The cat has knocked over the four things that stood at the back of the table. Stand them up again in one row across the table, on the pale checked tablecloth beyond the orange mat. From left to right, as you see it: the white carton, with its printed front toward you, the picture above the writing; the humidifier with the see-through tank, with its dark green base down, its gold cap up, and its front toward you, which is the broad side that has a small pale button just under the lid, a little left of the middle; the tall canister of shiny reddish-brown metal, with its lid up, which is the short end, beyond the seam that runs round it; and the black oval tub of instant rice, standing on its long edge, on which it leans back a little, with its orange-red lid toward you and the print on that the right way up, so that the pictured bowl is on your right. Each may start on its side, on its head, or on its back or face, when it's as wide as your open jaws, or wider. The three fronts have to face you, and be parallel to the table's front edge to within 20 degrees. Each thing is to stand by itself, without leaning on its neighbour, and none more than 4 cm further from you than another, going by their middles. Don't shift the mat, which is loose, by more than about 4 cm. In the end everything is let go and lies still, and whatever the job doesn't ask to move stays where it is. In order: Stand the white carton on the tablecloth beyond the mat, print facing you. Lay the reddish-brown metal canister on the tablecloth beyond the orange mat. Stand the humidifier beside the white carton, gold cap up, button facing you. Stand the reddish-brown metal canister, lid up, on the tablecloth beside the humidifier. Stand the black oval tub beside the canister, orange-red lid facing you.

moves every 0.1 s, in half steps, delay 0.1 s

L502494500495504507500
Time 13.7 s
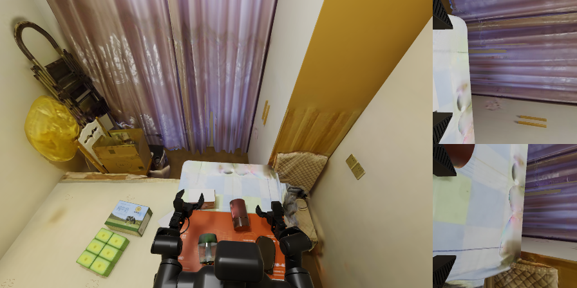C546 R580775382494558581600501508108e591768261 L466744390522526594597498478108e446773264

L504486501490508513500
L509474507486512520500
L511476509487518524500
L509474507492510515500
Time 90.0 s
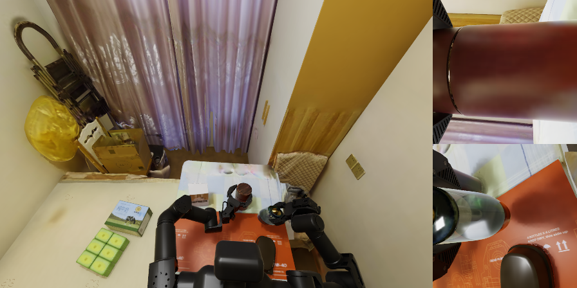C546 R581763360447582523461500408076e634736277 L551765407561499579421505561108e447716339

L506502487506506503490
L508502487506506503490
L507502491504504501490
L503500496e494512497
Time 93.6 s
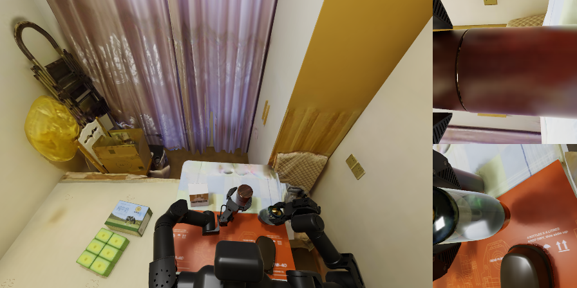C546 R581763360447582523461500408076e634736277 L550765402565493576424501565109e442723336

L471496463
L460498455
L455496447
L473498465
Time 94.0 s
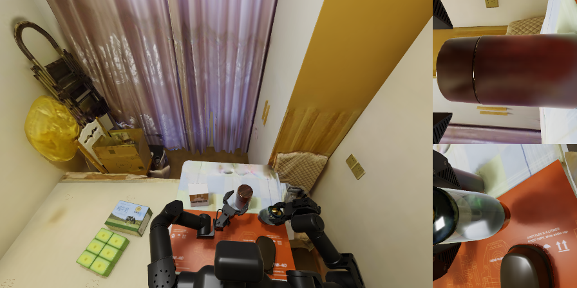C546 R581763360447582523461500408076e634736277 L543765394565492576424500565109e436722335

L480498466489504493500
L470494457478506487500
R472502500500496498490 L456498451472508485500
R444504501500492496490 L453494449470508484500
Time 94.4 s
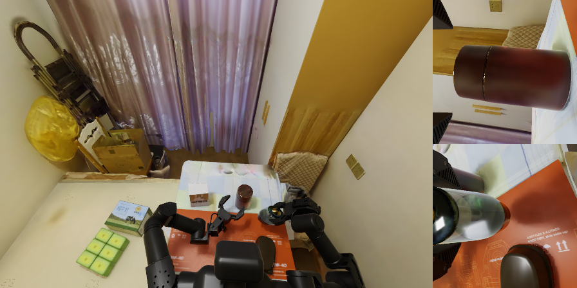C546 R580763360447582522461500408076e634736278 L537764386567496575426512566109e427720332

R426504501501490496490 L457494459474506485500e433490466
R424502503501490494490 L464494466478506489500e443494467
R422504502499490494490 L464498472480504488500
R448500502500494496490 L477496481489504491500
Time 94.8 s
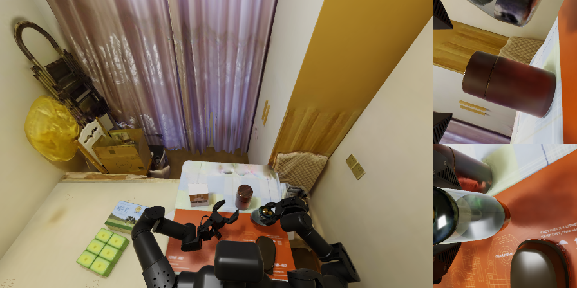C546 R567765359449584519466500406076e631736286 L528763378570503571431531566109e414717326

R448500504502492498490 L476500483487504494500
R436504508501492496490 L467496480483504490500
R422506506500490496490 L461496479481504490500
R448502504500494496490 L476498485487504494500
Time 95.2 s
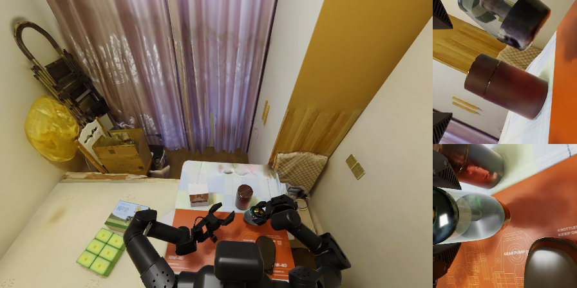C546 R555766360451586516471500404076e627735296 L522763374573506569436543564109e407715321

R449502508500494496490 L474496485489504493500
R439504514500492496490 L466498482483504490500
R425506513500490496490 L457500481481504490500
R451502510501494496490 L474496487489504493500
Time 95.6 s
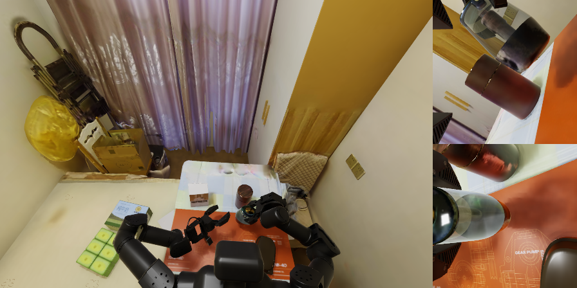C546 R543767361452587512475500403076e620734305 L516763370575509565441554560109e399712313

R449504512501494496490e469484540 L472496489487502494500
R440508522501494496490 L466498484483504490500
R428506523500490496490 L460496483483504490500
R452504516500494496490 L472496489489502493500
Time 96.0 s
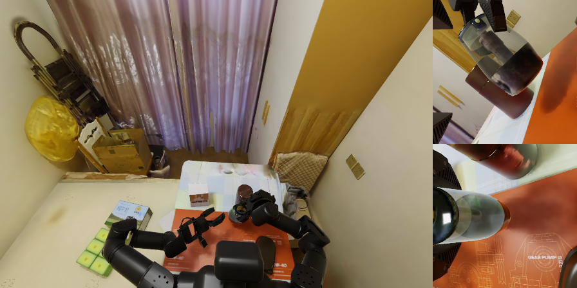C546 R531769364454588510480500402076e612731314 L509763367578512562446564555109e392708304

R457506524501494496490 L473494491489502493500
R448510535500492496490 L464498486483506490500
R436510540499490494490 L456496487480504488500
R457506528500494496490 L471494496489502493500
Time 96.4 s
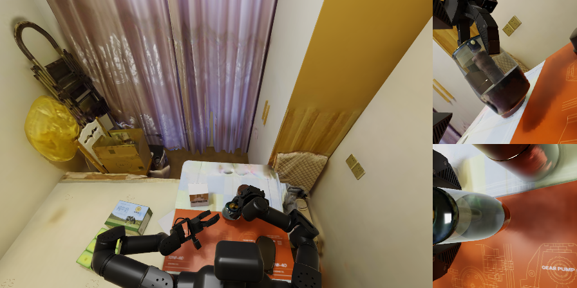C546 R521771370457590507485500401076e602730321 L502763364581514557453573549109e387706293

R466506534501494496490 L471494496489502493500
R464512551500494496490 L463496491483504490500
R455514558500492496490 L455496494483504490500
R471508540 L470494500491502493500
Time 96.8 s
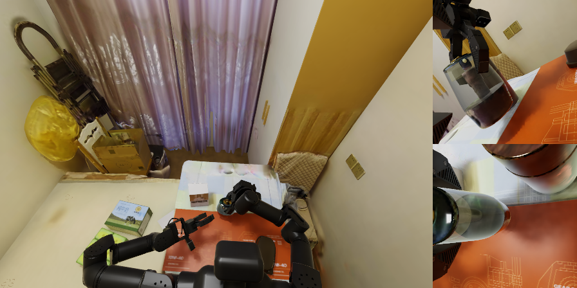C546 R513774378459591504490500400076e592727326 L496763361583515553459581541109e383706282

R483508542500496496490 L468494500491502493500
R485512560499492494490 L463496493485504490500
R485514570499492494490 L453496498483502490500
R490508548 L468496500489502495500
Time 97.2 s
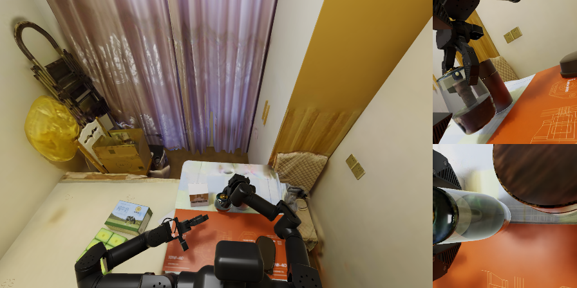C546 R510776387461592502494500400076e584724329 L490763359586515549465587534109e382707275

R495506543500496496490 L462494499487502494500
R496508547500494496490 L457494493482504488500
R500506548500496496490 L454496500485502490500e499490494
R500504530 L472498501491502495500e498490502
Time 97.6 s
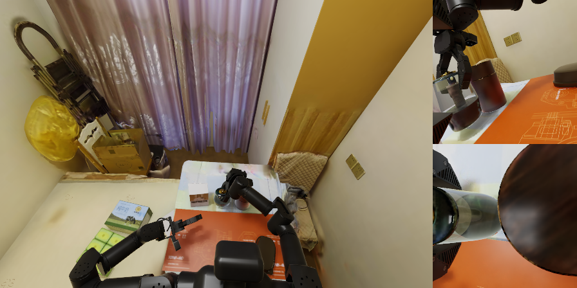C546 R509779397464593500498499400076e576719332 L482762357588515545472593525109e382708270

R498508512 L478502499492502497500
R496514502 L477500497489502495500
R496516499 L476498499491502495500
R498514498e495516495 L480498500493502495500
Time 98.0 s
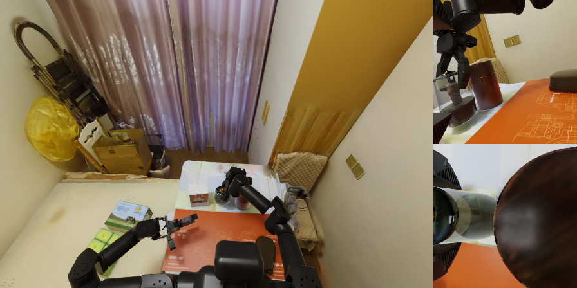C546 R509781401465594499499499400076e572718332 L477762356589515542475595518109e382707270

R496512499e493516495 L488498503
R494514497 L497498504
R494512499 L500496504
R496510500 L502496504
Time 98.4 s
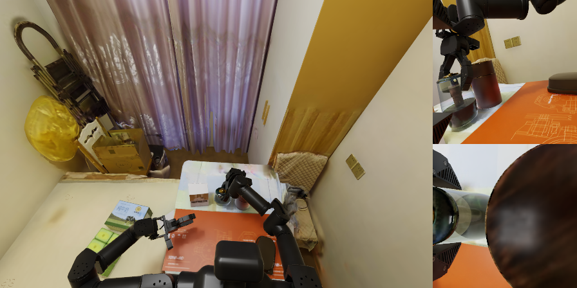C546 R509784401465594499499499400076e571720331 L474762356590515541477596515109e382707270

R496510500 L502496502
R496506500500498502532 L500496502
R496502499500498502532 L500496502
R498500500500500500529
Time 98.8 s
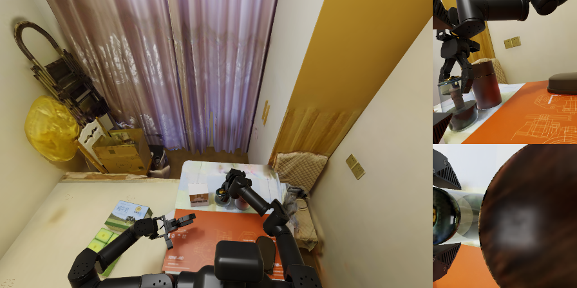C546 R509786401465594499500499400085e570721331 L474762356590515541478596515109e382707270

R500502500500500500515
hold
hold
hold
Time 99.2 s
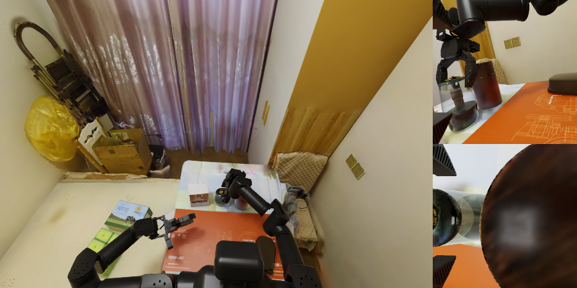C546 R509786401464593499500499400108e571721331 L474762356590515541478596515109e382707270

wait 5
R508476499
R518452500
R529428504
R533414504
R536432483505488495500
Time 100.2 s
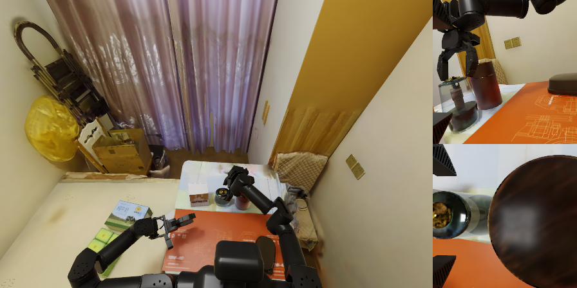C546 R513776400464593498500498400108e576718332 L474762356590514541478596515109e382707270

R538456463507474493500
R542482448507470491500
R546492446507474491500
R545498442505476493500
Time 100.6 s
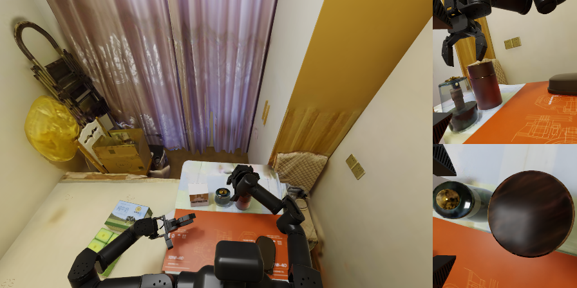C546 R520767392469595497516502401108e588716331 L474762356590514541478596515109e382707270

R547498442505476493500
R547498442503476494500
R547500442503476492500
R532498464503484494500
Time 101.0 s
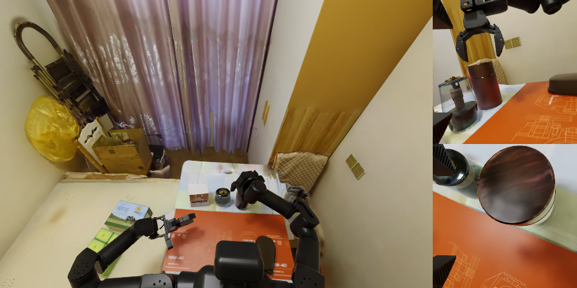C546 R529767380474596495534504406108e602715327 L474762356590514541478596515109e382707270

R532500462503484496500
R538502449503480496500
R547506442503478494500
R531506460503484496500
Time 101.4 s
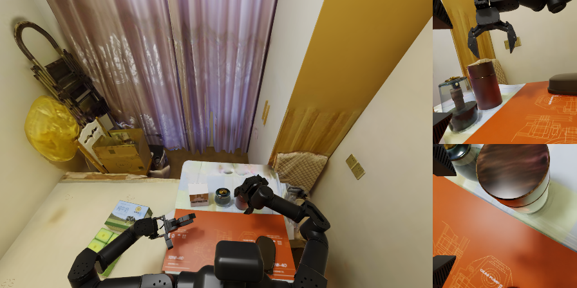C546 R536767373477597495544506411108e611713323 L474762356590514541478596515109e382707270

R532506462503484496500
R540508449503480494500
R547510442503478494500
R531508460501486496500
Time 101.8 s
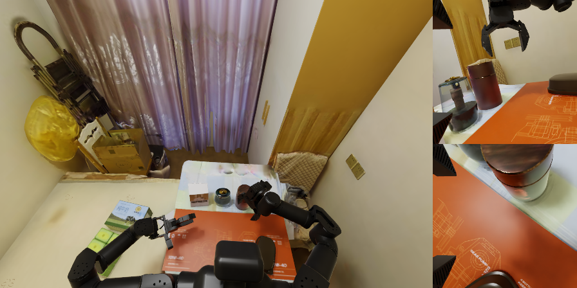C546 R544768362482598494558506419108e621712317 L474762356590514541478596515109e382707270

R532508462501486496500
R538512451503480494500
R547514444505478493500
R531510460503484496500
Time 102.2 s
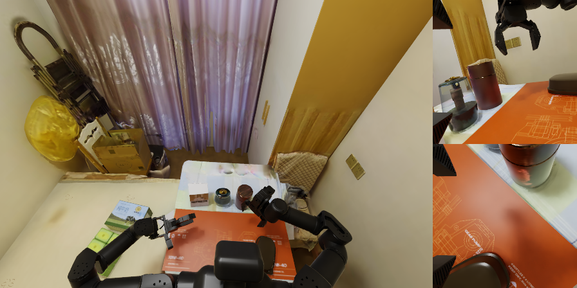C546 R551770352486599495569506428108e628711309 L474762356590514541478596515109e382707270

R532512462503486496500
R536518451503480494500e535480459
R545520442503478494500e538476451
R532512464501486496500
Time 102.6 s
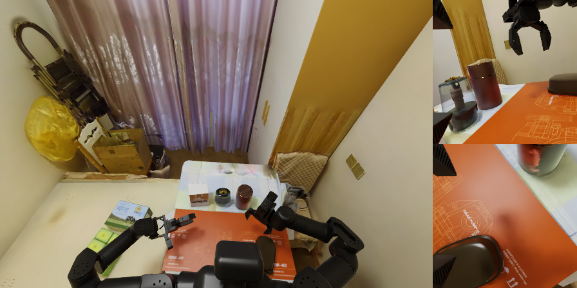C546 R558773343490599496578505438108e635709301 L474762356590514541478596515109e382707270

R532516466503486494500
R537524455505480493500
R543530442503478494500
R530522462501486496500
